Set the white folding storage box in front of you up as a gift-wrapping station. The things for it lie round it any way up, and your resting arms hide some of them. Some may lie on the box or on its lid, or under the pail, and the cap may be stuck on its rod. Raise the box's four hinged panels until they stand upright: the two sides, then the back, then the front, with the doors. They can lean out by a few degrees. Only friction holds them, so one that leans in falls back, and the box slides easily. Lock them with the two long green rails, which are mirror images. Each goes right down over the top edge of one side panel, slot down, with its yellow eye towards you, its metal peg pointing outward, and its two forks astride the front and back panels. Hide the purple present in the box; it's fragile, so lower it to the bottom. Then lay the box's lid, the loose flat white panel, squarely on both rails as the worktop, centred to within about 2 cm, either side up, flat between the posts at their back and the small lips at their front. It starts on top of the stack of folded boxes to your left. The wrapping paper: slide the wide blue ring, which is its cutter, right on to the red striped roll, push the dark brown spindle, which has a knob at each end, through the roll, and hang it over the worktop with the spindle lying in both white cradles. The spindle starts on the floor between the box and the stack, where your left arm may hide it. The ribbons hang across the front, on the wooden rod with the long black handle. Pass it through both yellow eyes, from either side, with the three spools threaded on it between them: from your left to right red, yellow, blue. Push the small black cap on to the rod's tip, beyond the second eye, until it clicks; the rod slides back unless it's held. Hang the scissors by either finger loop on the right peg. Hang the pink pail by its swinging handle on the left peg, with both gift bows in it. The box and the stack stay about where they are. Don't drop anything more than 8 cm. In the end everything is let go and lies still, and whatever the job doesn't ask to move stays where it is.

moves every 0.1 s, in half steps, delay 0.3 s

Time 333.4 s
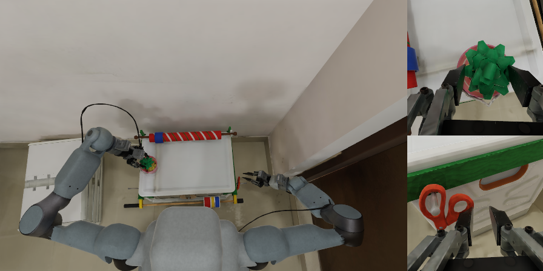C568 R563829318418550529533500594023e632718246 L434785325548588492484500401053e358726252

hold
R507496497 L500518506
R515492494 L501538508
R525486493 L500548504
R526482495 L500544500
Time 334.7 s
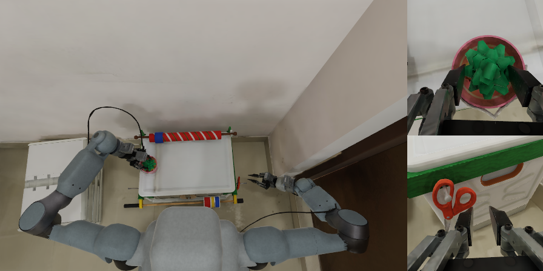C568 R570825315418550528533501594023e633714241 L434796325547588492484500401053e358724253

R511492500 L500510500
R507496502 L500506500500502500514e500490504
R501496504 L500502500500502500511e500490504
R501498504 L498500501500500500508
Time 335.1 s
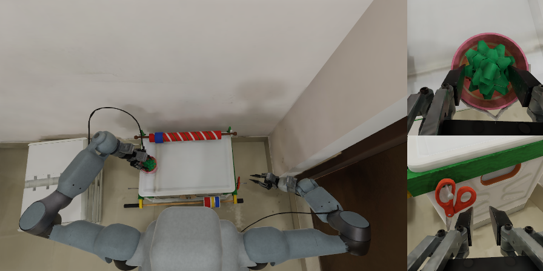C568 R572824314418550528533501594023e633714240 L434798326548588493484500401053e358725253

L497500503
hold
hold
hold
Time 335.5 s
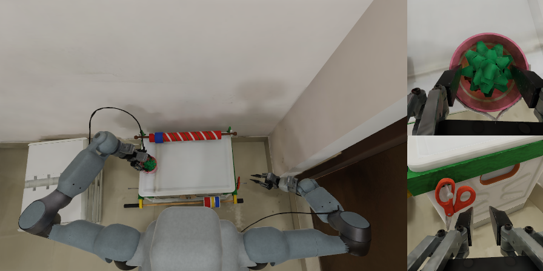C568 R573823314418550528533501594023e633713240 L434798325547588492483500401062e358724253

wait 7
L500468500
L500434500
L486430497514506503495
L472446489527514505495
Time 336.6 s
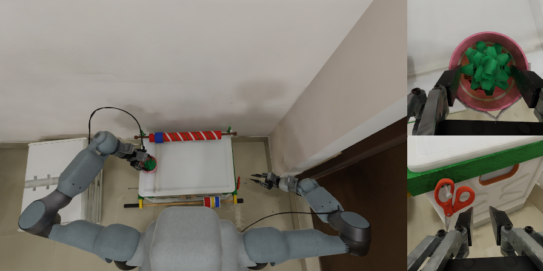C568 R573823314418550528533501594023e633713240 L434798326548588492483500401062e357723253

L462468480534516504500
L464480477534518504500
L462488472532518505500
L465488475532518505500
